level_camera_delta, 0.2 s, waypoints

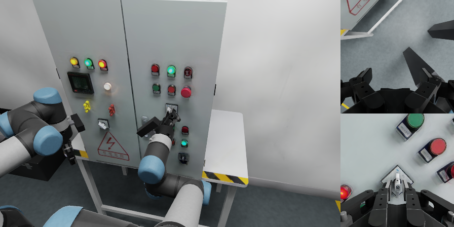R -3 527 677, 21 1 98, 68 -72 -14, 21. L -414 674 593, -1 100 -3, 58 -2 -81, 85. Camera 965, 0 61 79, 100 1 0

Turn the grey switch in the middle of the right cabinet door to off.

R500498501500500500501 L500500500
